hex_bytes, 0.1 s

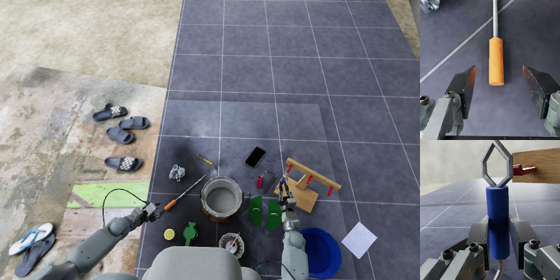R 376 1243 431, -4 -2 100, 100 1 4, 20. L -287 1340 322, 49 72 49, 67 5 -74, 48. Camera 1434, -1 87 49, 100 1 0

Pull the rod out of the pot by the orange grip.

7FB81480F800800800FFF80080080080080080086A
